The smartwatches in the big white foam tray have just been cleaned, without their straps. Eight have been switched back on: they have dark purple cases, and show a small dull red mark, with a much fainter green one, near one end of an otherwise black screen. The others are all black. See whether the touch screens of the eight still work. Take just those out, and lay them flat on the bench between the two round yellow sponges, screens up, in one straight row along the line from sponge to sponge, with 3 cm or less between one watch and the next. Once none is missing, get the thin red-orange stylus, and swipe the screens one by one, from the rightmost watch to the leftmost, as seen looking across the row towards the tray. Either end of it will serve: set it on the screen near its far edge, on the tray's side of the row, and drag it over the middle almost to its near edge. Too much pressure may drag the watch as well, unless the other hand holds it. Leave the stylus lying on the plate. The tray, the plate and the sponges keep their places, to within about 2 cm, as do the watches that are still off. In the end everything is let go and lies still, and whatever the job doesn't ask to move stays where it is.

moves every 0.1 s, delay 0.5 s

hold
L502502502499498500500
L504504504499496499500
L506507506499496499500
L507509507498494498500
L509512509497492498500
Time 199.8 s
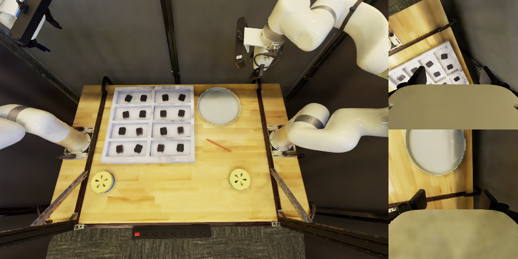C568 R563643377498598517489517402089 L369619390512596523539474588089

L511514510496491498500
L512516511496490498500
L514518511496488498500
L516520511495487498500
L517523511495487498500
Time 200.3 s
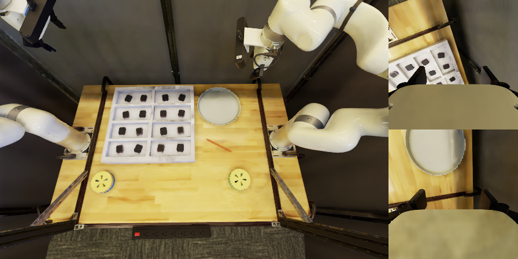C568 R563643377498598517489517402089 L372622393513597523528475593089

L519525511495486499500
L520527510494485499500
L521529509494485498500
L522530508495484498500
L522532506495483499500
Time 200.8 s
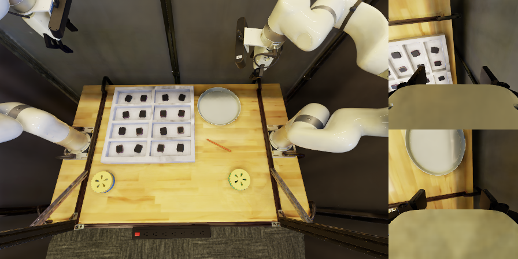C568 R563643377498598517489517402089 L380631399512597519504481598089

L523533504494483500500
L523535503494482500500
L523536502495482500500
L523537498495483500500
L523537496495483500500
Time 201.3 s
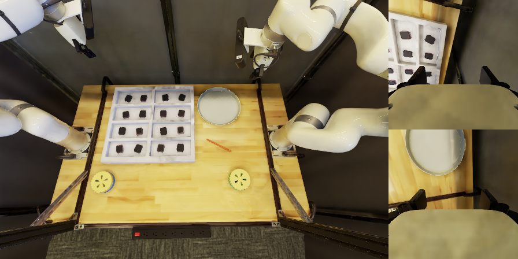C568 R563643377498598517489517402089 L391645404511598514472490595089

L521537495495482501500
L520538493495482501500
L520538491495483501500
L518537490495483501500
L517536489496484501500
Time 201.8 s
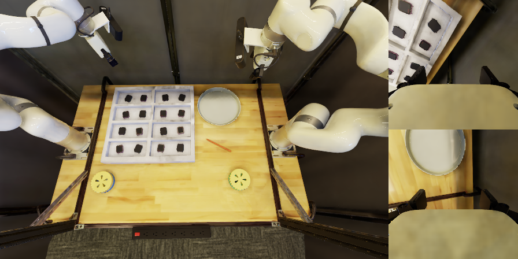C568 R563643377498598517489517402089 L404662404509599509440498580089

L516535487497485502500
L514534486497485502500
L512532486497486502500
L510530486497487502500
L509528487498487502500
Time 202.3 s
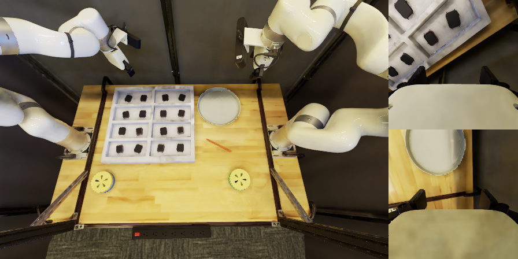C568 R563643377498598517489517402089 L415680400506600504416503555089

L508526487498488502500
L506524487498490502500
L505521488498491501500
L504518489499492501500
L503515491499493502500
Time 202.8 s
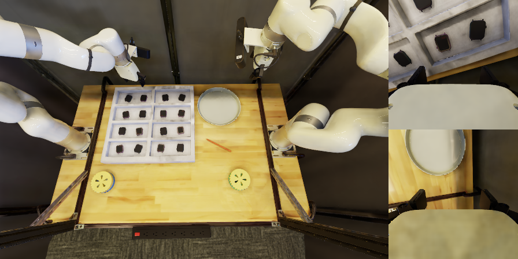C568 R563643377498598517489517402089 L422696393503600502404502529089

L502512492499495501500
L502509495500497500500
L500506496
L499503498
hold
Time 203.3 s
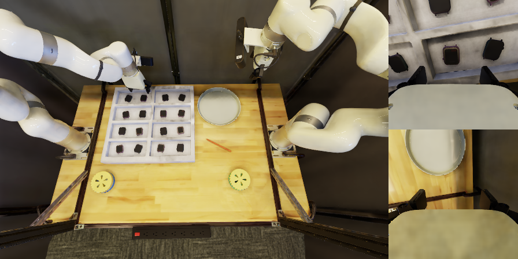C568 R563643377498598517489517402089 L426705388500600499401500512089

hold
hold
hold
L500500500500499501464
L500500500500499501464
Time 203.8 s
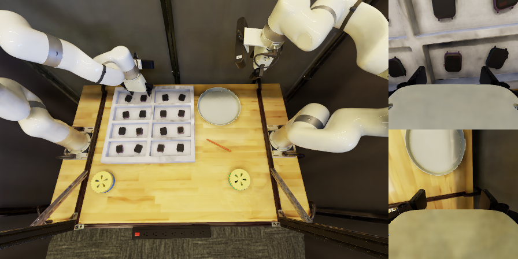C568 R563643377498598517489517402089 L426708386500600500400500510089

L501500500500500500473
L501500500500500500491
hold
hold
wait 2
L500505500
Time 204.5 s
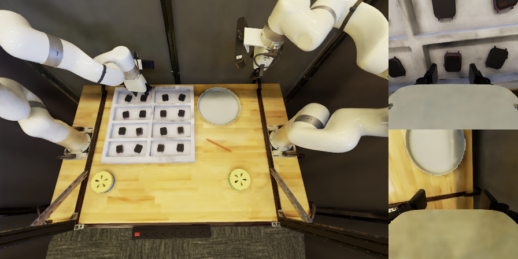C568 R563643377498598517489517402089 L426708386500600500400500509054

L500510500
L498513499
L498513499
L499512499
L499511500
L499509500
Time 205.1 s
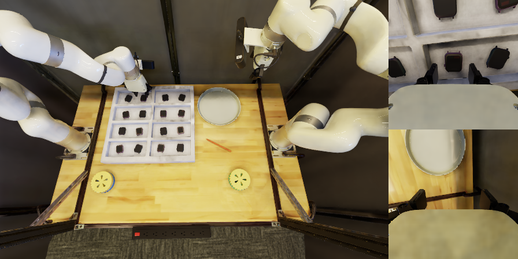C568 R563643377498598517489517402089 L427709386500600500400500509053

L499507499
L499504499499500500474
L499502500499500500474
L500500501500500500482
L500500500500500500490
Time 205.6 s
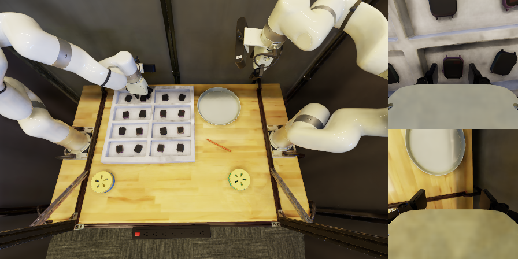C568 R563643377498598517489517402089 L426715386500600500400500509053

L500500500500500500490
L500500500500500500490
L500485500
L500471500
L507459492
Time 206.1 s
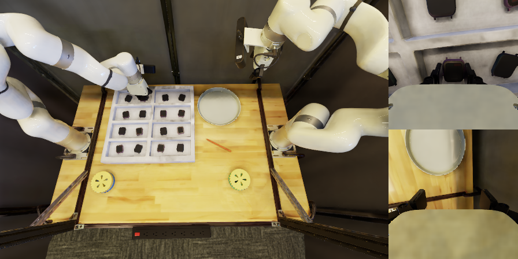C568 R563643377498598517489517402089 L426716386500600499400500509038

L510456481
L513454472
L515455467
L516455465
L515456465
L515456465
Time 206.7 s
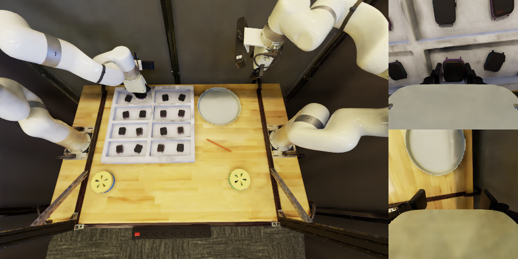C568 R563643377498598517489517402089 L427702381499600498400499509038

L516455464
L511473480
L505491496
hold
hold
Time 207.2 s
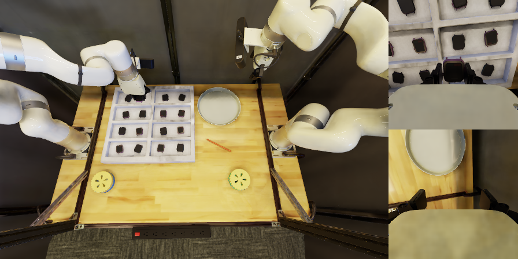C568 R563643377498598517489517402089 L434680362498600498400499509038

hold
L503501497
L513505489
L526511478500499500490
L535517465500498500490
L541523452
L544528440500499501490
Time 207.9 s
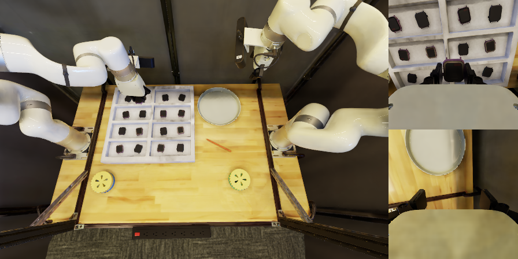C568 R563643377498598517489517402089 L437674357500600499400500509038

L542533428500498501490
L537538419
L529541414500499501490
L520542412
L511541415500499501490
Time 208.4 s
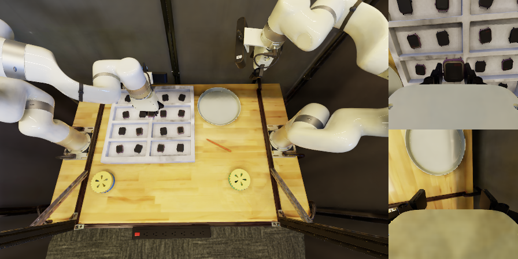C568 R563643377498598517489517402089 L456683335500600499400500505038

L503539423
L497533435500500500490
L495525451
L496515471500500501490
L499506490
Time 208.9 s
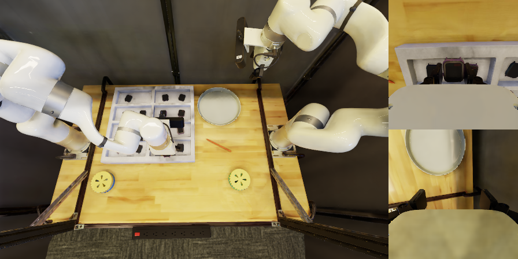C568 R563643377498598517489517402089 L470702290500600499400500501038

L501501498
hold
hold
hold
hold
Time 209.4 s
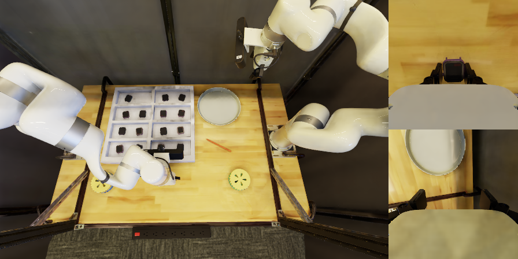C568 R563643377498598517489517402089 L468713269500600499400500500038

L500504500
L500509500
L499512500
L499512501
L499511501
L499511500
L499509500
L499506500
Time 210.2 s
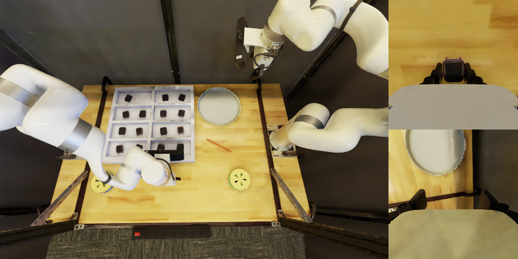C568 R563643377498598517489517402089 L469716269500600499400500500038

L499503500500500500514
L499501500500500500508
L499500500500500500505
hold
hold
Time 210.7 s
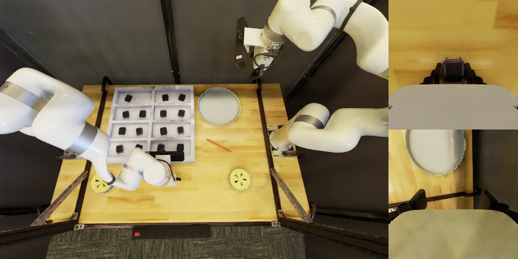C568 R563643377498598517489517402089 L469720269500600499400500500038

hold
L500490500
L500480500
L496466508500500499509
L489458517500500499509
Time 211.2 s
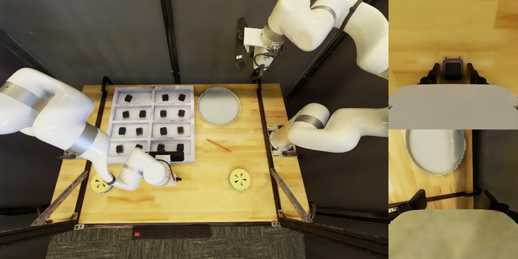C568 R563643377498598517489517402089 L468721269500600499400500500045

L493472513500500499507
L499491503
L499502501
hold
hold
hold
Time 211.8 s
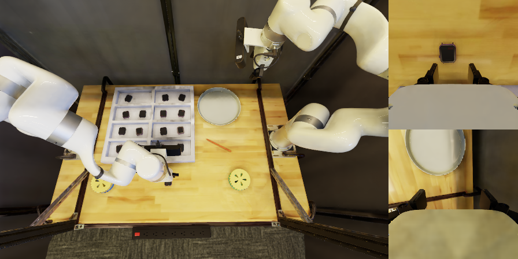C568 R563643377498598517489517402089 L466706273501600499400501500053

L499499507
L498497526500499500500
L495494551500497500500
L488493572500496500500
L478492585500496500500
L465493593500495500500
L452495594500494500500
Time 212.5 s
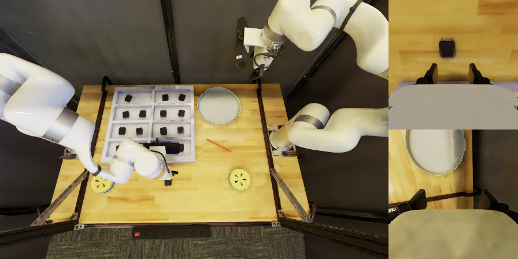C568 R563643377498598517489517402089 L465706278500600499400500500054

L440498588500494500500
L431501577499494500500
L427504563499494500500
L428506549500495500500
L434508535500495500500
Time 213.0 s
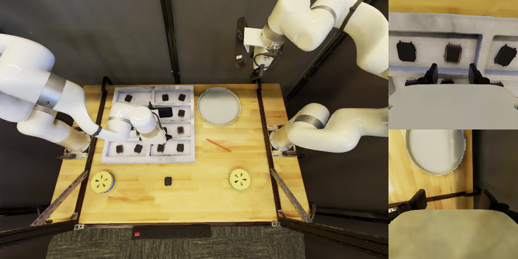C568 R563643377498598517489517402089 L452703323500600500400500493054

L445508523500496500500
L459507514500497500500
L476504507
L491502502
hold
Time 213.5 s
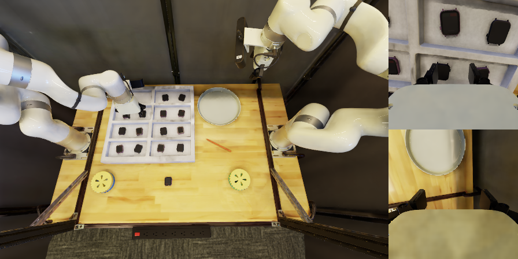C568 R563643377498598517489517402089 L416706355500600499401500485054

hold
hold
hold
L500505500
L500510500
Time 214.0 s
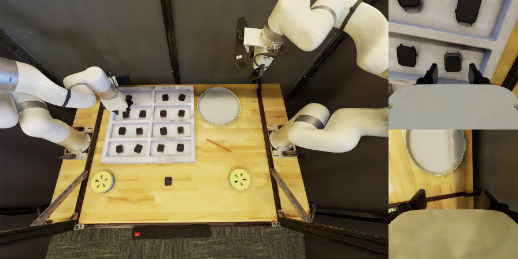C568 R563643377498598517489517402089 L405708359500600499402500482054

L499513499
L499513499
L499512499
L498511499
L499508499
L499507499
L500504500500500500473
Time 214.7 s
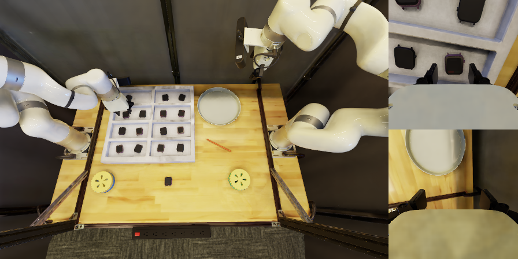C568 R563643377498598517489517402089 L405712359500600499402500482054

L499502499500500500473
L500500500500500500481
L500500500500500500490
L500499500500500500490
L500499500500500500490
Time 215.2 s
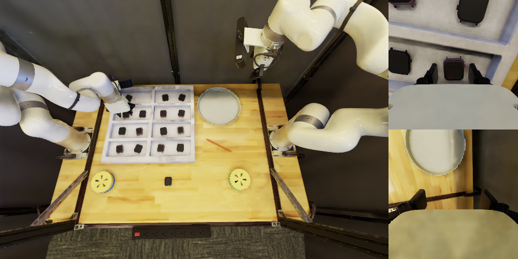C568 R563643377498598517489517402089 L405716359500600499402500482047

L501487501
L500474500
L509461493
L514456484
L520454476
L522455470
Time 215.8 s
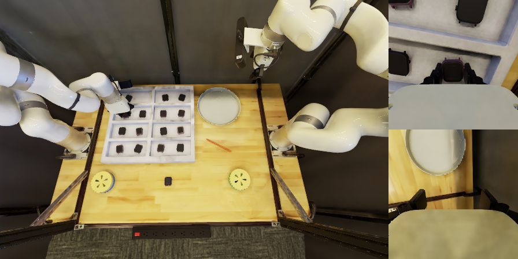C568 R563643377498598517489517402089 L404715358499600498402498482038

L515473482
L507490497
hold
hold
L504499498
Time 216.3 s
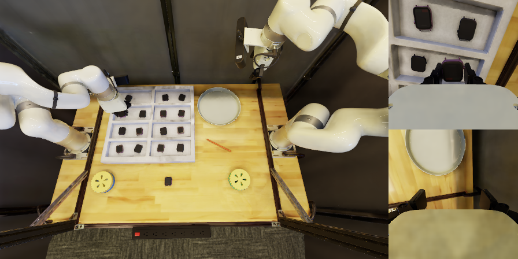C568 R563643377498598517489517402089 L410694347498600498402498482038

L516499491
L533500479500503500490
L547502466500505500490
L556506452500505501490
L559513437500506501490
L556520423500506501490
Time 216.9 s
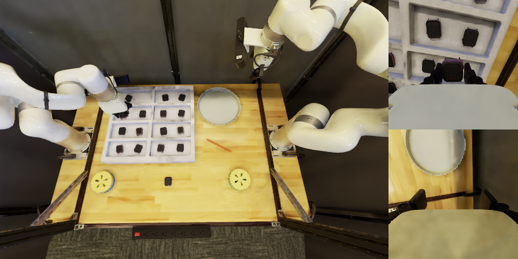C568 R563643377498598517489517402089 L415691345500600499402500482038

L548526412500506501490
L537530407500507501490
L524532408500506501490
L512531419500505501490
L504526437501504501490
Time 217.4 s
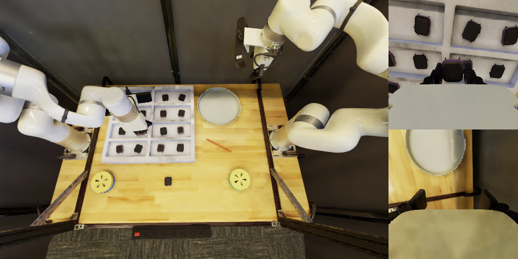C568 R563643377498598517489517402089 L443696316501600499401501490038

L501517462
L501507486
L501501498
hold
hold
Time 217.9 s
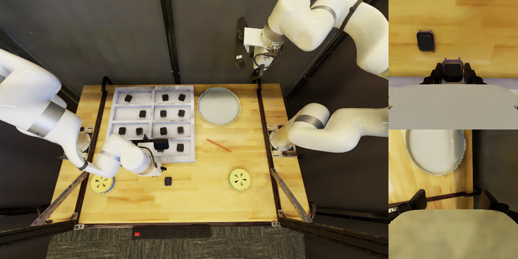C568 R563643377498598517489517402089 L454710272500600499400500499038

hold
L500504500
L500508500
L499510501
L498510501
L499511500
L499511500
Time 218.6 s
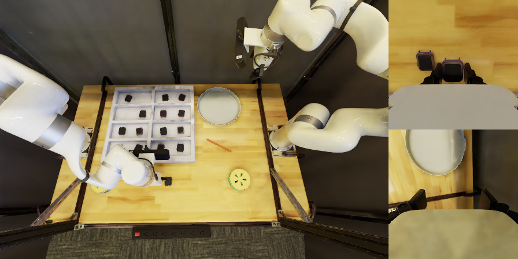C568 R563643377498598517489517402089 L454712269500600499400500499038

L499511500
L499510500
L499508501
L499506501
L499504500500500500514
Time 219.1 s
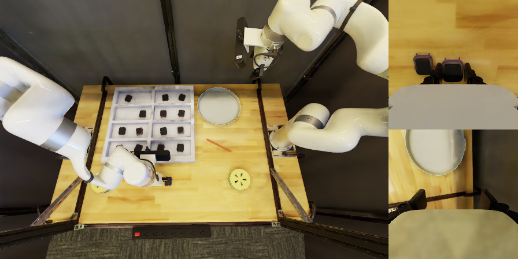C568 R563643377498598517489517402089 L454717269500600499400500499038

L499502500500501500508
L499501500500501500505
hold
hold
hold
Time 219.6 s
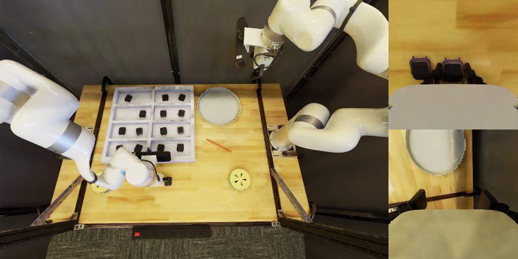C568 R563643377498598517489517402089 L454720269500600499400500499039

L499490500
L499480500
L498466509499500499509
L494458519499500499509
L496472514500499499507
L500490503
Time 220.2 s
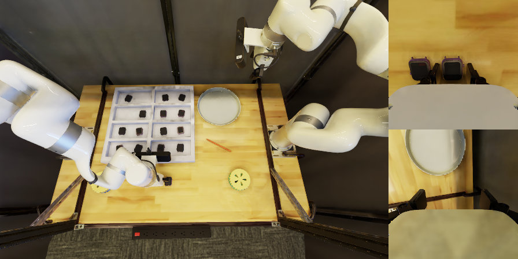C568 R563643377498598517489517402089 L453720269499600500400499500046

hold
hold
hold
hold
L499500510
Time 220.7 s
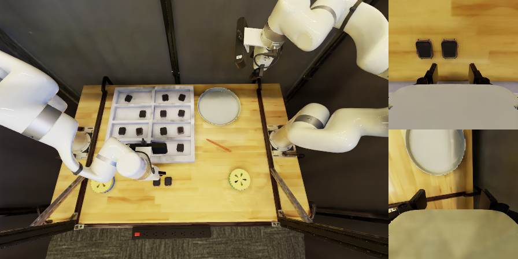C568 R563643377498598517489517402089 L452707274500600499400500500054

L497499537500497500500
L490497568500494500500
L478497588499493500500
L465499595499492500500
L454502589500491500500
L450504573500492500500
L455505553500493500500
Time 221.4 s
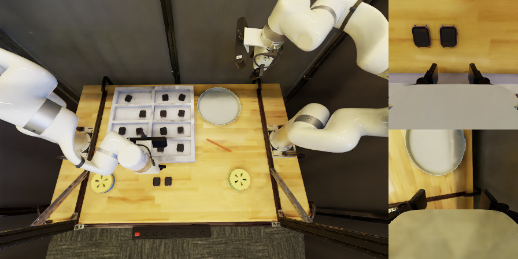C568 R563643377498598517489517402089 L451706289500600500400500497054

L471504529500495500500
L488502510
L498500502
hold
hold
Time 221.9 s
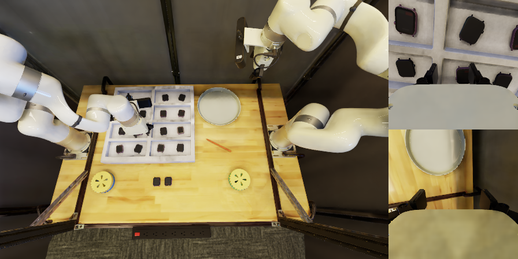C568 R563643377498598517489517402089 L430707331500600499401500484054

hold
L500505500
L500510500
L498513500
L498513499
L498512499
L498511500
